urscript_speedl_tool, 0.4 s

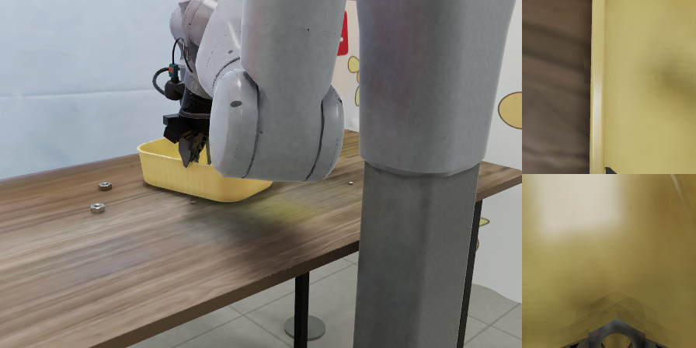R -109 299 1004, 1 100 0, 85 -1 53, 20. L -120 273 898, -28 90 33, 54 -14 83, 4. Camera 337, 0 31 95, 100 0 0

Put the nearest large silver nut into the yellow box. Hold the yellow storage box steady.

speedl(in_tool([0.001, -0.002, 0.021, 0.00, 0.00, 0.00]), a=5) # right
rq_move(255) # right
speedl(in_tool([0.000, 0.000, 0.000, 0.00, 0.00, 0.00]), a=5) # left
rq_move(255) # left
